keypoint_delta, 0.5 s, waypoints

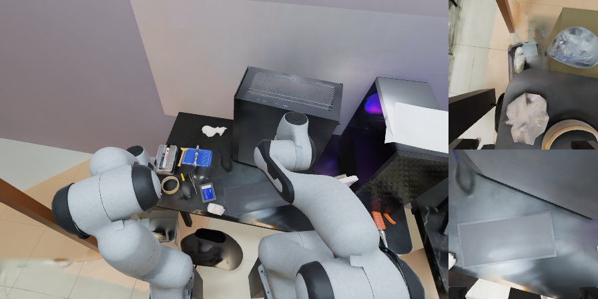R 210 850 504, -2 100 1, 100 2 5, 78. L -346 1048 496, 0 100 -7, 5 7 100, 65. Camera 1159, -1 83 56, 100 1 0

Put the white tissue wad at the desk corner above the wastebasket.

done
